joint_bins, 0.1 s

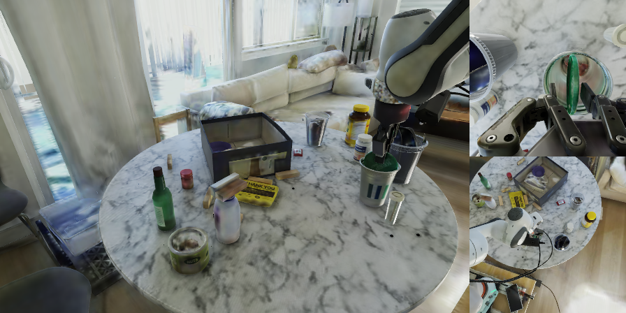R joints -17 -3 -8 -149 -18 151 -21, 415 -208 142, 4 -18 -98, -19 97 -18, 38. Camera 121 506 497, 70 -54 -46, -62 -79 -2

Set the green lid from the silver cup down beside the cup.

128 128 128 129 128 127 128 111
